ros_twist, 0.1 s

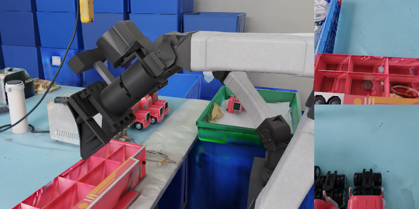R 540 -560 94, 82 2 -57, 1 -100 -3, 70. L 337 234 226, 75 1 -66, 2 -100 0, 74. Camera 20 752 507, 33 -89 -31, -94 -35 0

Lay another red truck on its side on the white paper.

right_twist: {linear: {x: 0.004, y: -0.003, z: 0.009}, angular: {x: 0.00, y: 0.00, z: 0.00}}
right_gripper: {position: 0.072}
left_twist: {linear: {x: 0.000, y: 0.000, z: 0.000}, angular: {x: 0.00, y: 0.00, z: 0.00}}
left_gripper: {position: 0.074}
